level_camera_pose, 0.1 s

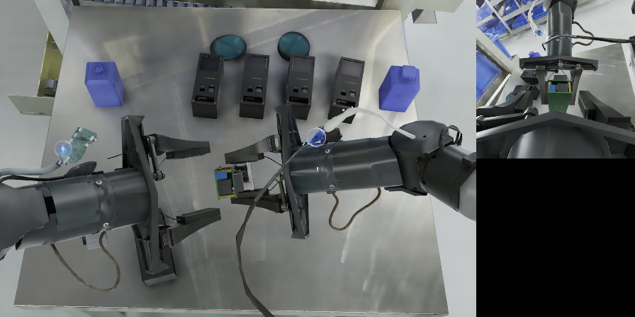R 12 585 238, -88 46 8, -15 -44 89, 34. L -31 517 203, 80 47 37, 16 42 -89, 59. Camera 712, 2 91 41, 100 -2 0
R503646309412546508485456589034 L492629301580547537516542411059

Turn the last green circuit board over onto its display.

R503646309412546508485456589000 L497634303580548536516541410060
